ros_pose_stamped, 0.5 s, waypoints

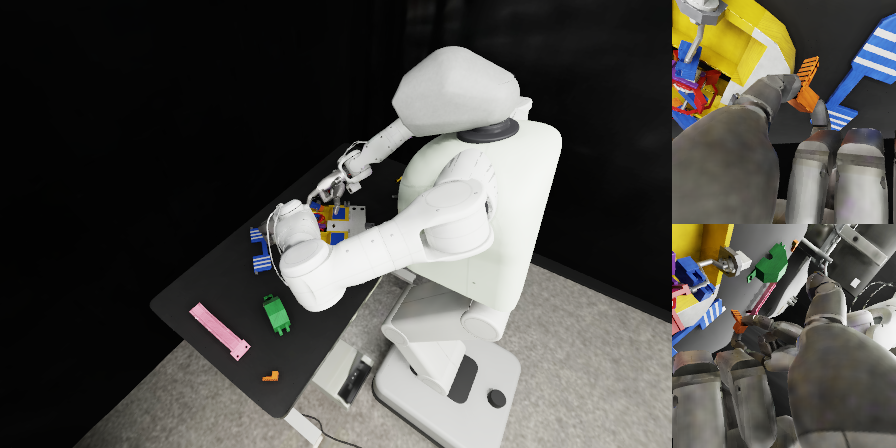R 432 19 145, -35 72 -60, -94 -27 22, 92, tips -62 -46 199, -62 -158 197, -24 -79 96, -4 -83 91, 16 -88 80. L 509 181 100, 0 -6 -100, 95 30 -2, 18, tips -42 81 195, -42 107 195, -25 76 100, -5 79 94, 14 83 85. Camera -22 656 935, 36 -57 -74, -84 -54 0
right_pose: {position: {x: 0.4325, y: 0.0188, z: 0.1446}, orientation: {x: -0.685, y: 0.576, z: 0.409, w: 0.182}}
right_gripper: {position: 0.0919}
right_thumb: {thumb_x: -0.0619, thumb_y: -0.0460, thumb_z: 0.1987}
right_index: {index_x: -0.0621, index_y: -0.1576, index_z: 0.1971}
right_middle: {middle_x: -0.0239, middle_y: -0.0786, middle_z: 0.0961}
right_ring: {ring_x: -0.0043, ring_y: -0.0827, ring_z: 0.0905}
right_little: {little_x: 0.0164, little_y: -0.0881, little_z: 0.0797}
left_pose: {position: {x: 0.5089, y: 0.1811, z: 0.1002}, orientation: {x: 0.591, y: 0.806, z: -0.023, w: 0.017}}
left_gripper: {position: 0.0183}
left_thumb: {thumb_x: -0.0418, thumb_y: 0.0807, thumb_z: 0.1947}
left_index: {index_x: -0.0422, index_y: 0.1074, index_z: 0.1949}
left_middle: {middle_x: -0.0249, middle_y: 0.0765, middle_z: 0.0995}
left_ring: {ring_x: -0.0047, ring_y: 0.0787, ring_z: 0.0942}
left_little: {little_x: 0.0141, little_y: 0.0825, little_z: 0.0846}

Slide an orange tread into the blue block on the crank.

right_pose: {position: {x: 0.4324, y: 0.0189, z: 0.1445}, orientation: {x: -0.684, y: 0.575, z: 0.409, w: 0.182}}
right_gripper: {position: 0.0950}
right_thumb: {thumb_x: -0.0618, thumb_y: -0.0463, thumb_z: 0.1987}
right_index: {index_x: -0.0619, index_y: -0.1572, index_z: 0.1972}
right_ring: {ring_x: -0.0043, ring_y: -0.0825, ring_z: 0.0907}
right_little: {little_x: 0.0163, little_y: -0.0882, little_z: 0.0796}
left_pose: {position: {x: 0.4849, y: 0.1086, z: 0.1226}, orientation: {x: 0.494, y: 0.848, z: -0.162, w: 0.109}}
left_gripper: {position: 0.0000}
left_ring: {ring_x: -0.0048, ring_y: 0.0787, ring_z: 0.0941}
